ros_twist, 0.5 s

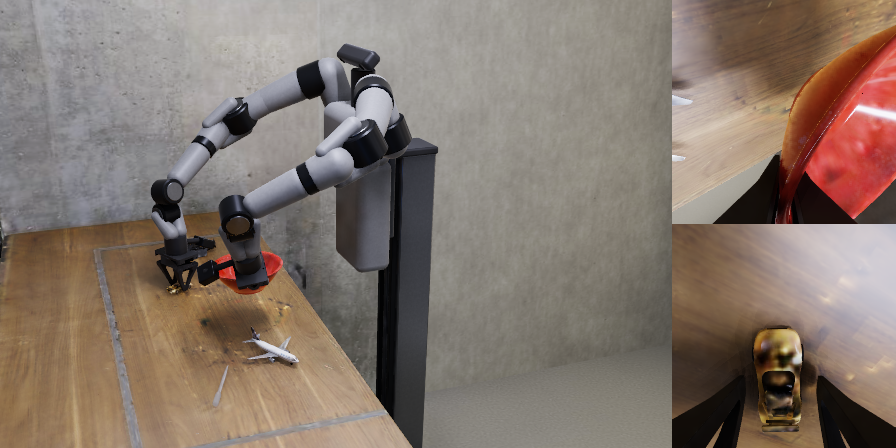R 491 -114 17, -1 0 -100, -45 89 0, 45. L 374 200 129, -25 -52 -81, -7 -83 56, 6. Base. Camera 768 1704 836, -34 -87 -34, -93 36 0

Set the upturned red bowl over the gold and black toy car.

right_twist: {linear: {x: -0.008, y: 0.014, z: 0.065}, angular: {x: 0.01, y: 0.02, z: 0.02}}
right_gripper: {position: 0.046}
left_twist: {linear: {x: 0.000, y: 0.000, z: 0.000}, angular: {x: 0.00, y: 0.00, z: 0.00}}
left_gripper: {position: 0.001}
cmd_vel: {linear: {x: 0.000, y: 0.000}, angular: {z: 0.000}}
